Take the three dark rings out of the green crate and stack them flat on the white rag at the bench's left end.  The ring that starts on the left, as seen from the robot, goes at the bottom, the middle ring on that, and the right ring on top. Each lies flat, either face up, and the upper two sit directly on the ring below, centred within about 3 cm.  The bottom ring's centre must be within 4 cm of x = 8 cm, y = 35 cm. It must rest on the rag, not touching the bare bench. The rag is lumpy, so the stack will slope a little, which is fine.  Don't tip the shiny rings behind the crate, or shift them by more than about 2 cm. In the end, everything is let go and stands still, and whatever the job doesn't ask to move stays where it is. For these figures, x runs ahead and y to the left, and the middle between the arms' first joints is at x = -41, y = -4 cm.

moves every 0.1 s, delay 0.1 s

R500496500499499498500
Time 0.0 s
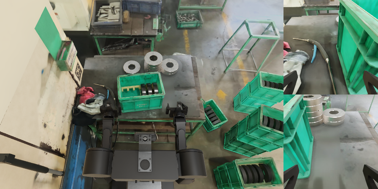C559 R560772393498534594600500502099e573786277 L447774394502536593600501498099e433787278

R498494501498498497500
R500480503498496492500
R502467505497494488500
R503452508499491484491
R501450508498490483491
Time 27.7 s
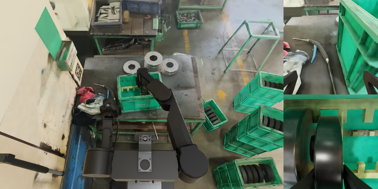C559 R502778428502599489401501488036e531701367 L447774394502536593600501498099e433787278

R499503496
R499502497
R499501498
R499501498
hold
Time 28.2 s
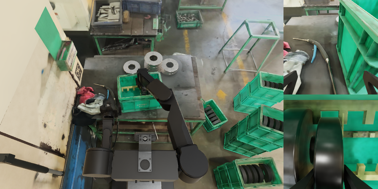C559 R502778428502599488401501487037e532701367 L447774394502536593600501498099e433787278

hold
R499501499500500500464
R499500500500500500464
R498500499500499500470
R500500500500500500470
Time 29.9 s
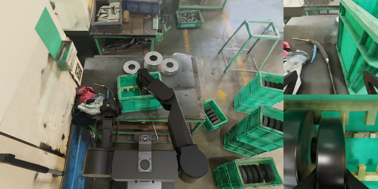C559 R502778427502599489401500487031e533700368 L447774394502536593600501498099e433787278

R500489506
R501489507
R502489507
R502489507
R502490507
R501490507
R501490506
R501490506
R501491506
R501491506
R501491506
R500491505
R501491505
R501491505
R501491506
R501491506
R501491505
R501490505
R501489505502501500490
R501487505503501500490
R501486504503501500490
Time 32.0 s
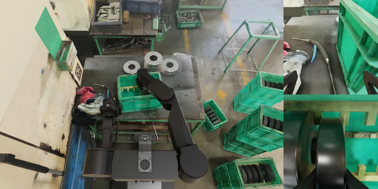C559 R502778427503599489401501487031e533700368 L447774394502536593600501498099e433787278

R498485503
R498484504
R499484506
R499484507
R498484507
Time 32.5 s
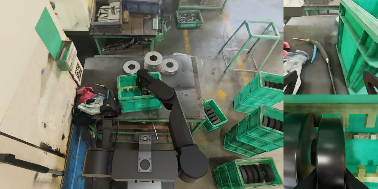C559 R502778426504599490401502487031e535699368 L447774394502536593600501498099e433787278

R499484507
R499484507
R499484507
R499484507
R499484507
R498484507
R498484507
R499484507
R500484507
R499484507
R498484507
R498484507
R499484507
R499484506
R498484505
R496483504502499502490
R497483504502499502490
R497482503502500502490
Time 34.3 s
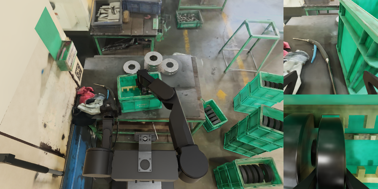C559 R502778426504599490401502487031e535699368 L447774394502536593600501498099e433787278

R496480502502500503490
R496480502501499503490
R495480503501499503490
R495480503502500503490
R495478503502500503490
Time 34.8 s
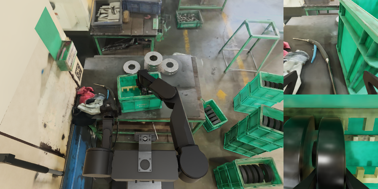C559 R503777425503599489401502486031e537697369 L447774394502536593600501498099e433787278

R500500500500500500490
R500500500
R502504505
R502508507
R501513509
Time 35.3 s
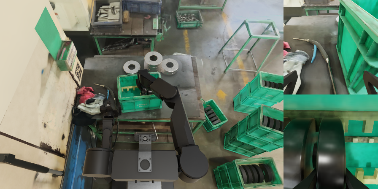C559 R503777424503599488401501485032e537697369 L447774394502536593600501498099e433787278

R501516510
R501517510
R502517508502503499490e486517496
R503517503502503499490
R503518500
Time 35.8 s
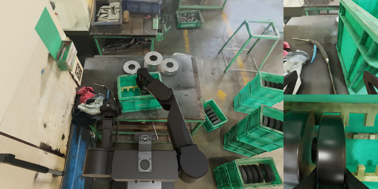C559 R502777427503599487401501485032e532700367 L447774394502536593600501498099e433787278

R504518498
R504518498
R503518498
R504521496
R504524494
R504525491
R501526488
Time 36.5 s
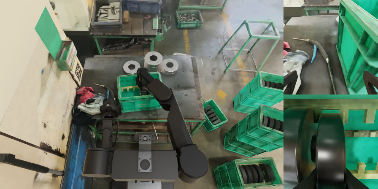C559 R502777428503599489401502487031e532700367 L447774394502536593600501498099e433787278

R502525488
R502525488
R502525489497499500514
R502525489497500500509
R502525489497500500508
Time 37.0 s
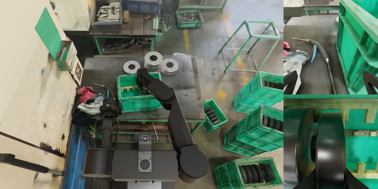C559 R502777428503600491401502487035e533700368 L447774394502536593600501498099e433787278

R501529485495500500500
R502527486495500500500
R502525487496500500500
R502512491
R503500496
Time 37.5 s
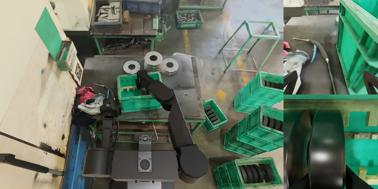C559 R502781427502600491401501486039e533701368 L447774394502536593600501498099e433787278

R503495497
R502491499
R502493500
R502495501
R502495501
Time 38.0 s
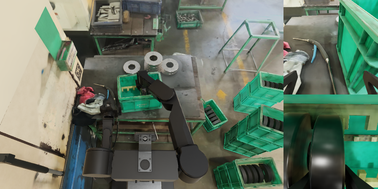C559 R502781426503599490401501486039e535701368 L447774394502536593600501498099e433787278

R502495501
R502495501
R502496503
R502496503
R502496503
R502497503
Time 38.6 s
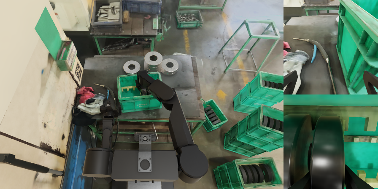C559 R502780425503599489401501486039e535700368 L447774394502536593600501498099e433787278

R501498502
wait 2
R499499500
R498497500
R498493499499500500500
R497489499498500500500
R497488499498500500500
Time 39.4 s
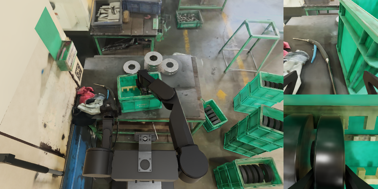C559 R502778425503599488401501486039e536699368 L447774394502536593600501498099e433787278

R497489498498500500500
R497491498
R497493499498500500500
R497497498
R496501499
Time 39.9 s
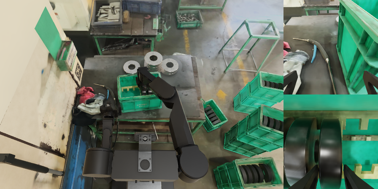C559 R503773425503599485401501487039e536696368 L447774394502536593600501498099e433787278

R494502498
R494502497
R494502497
R493502497
R495502498
R498502499
R497502498
R497502498
R497502498
R497501499
R498500499
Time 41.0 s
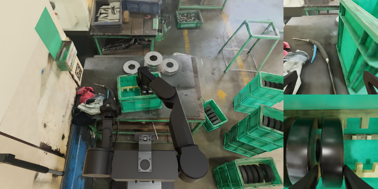C559 R503773426503599485401501488039e535696368 L447774394502536593600501498099e433787278

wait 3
R500503499
R500505499
R500508499
R500511499499499500500
R500512498
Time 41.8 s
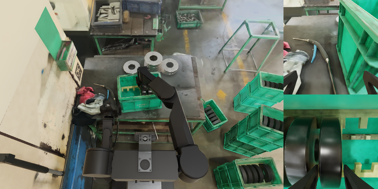C559 R503773426502599485401500487039e535696368 L447774394502536593600501498099e433787278

R501513498
R501511498
R501511498499501500500
R500511498
R500511499
